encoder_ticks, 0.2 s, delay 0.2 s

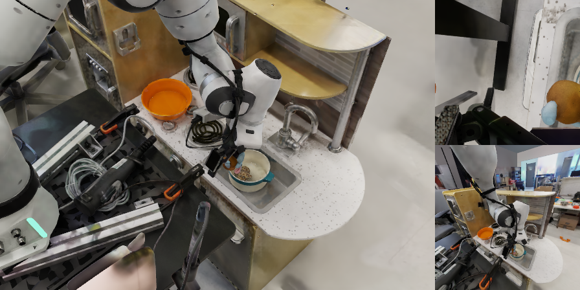R joints 0 52 -7 -112 19 144 56, 477 -61 150, -29 13 -95, 95 17 -27, 88. Camera 7 -624 1136, 40 49 -77, 78 -63 0
2048,2641,1963,769,2264,3692,2690,88

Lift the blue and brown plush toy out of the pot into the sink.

2027,2748,1875,910,2545,3502,3007,88
